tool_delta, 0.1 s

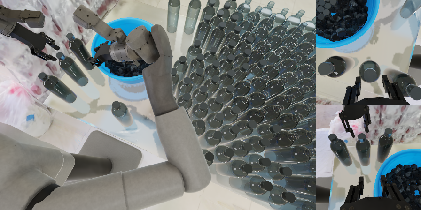R -221 496 361, -74 59 33, 41 0 91, 35. L -397 548 408, 47 88 -2, -4 -1 -100, 43. Camera 788, 0 94 34, 100 0 0

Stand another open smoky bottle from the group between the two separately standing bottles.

R500500500500500500501 L495499465502512498501
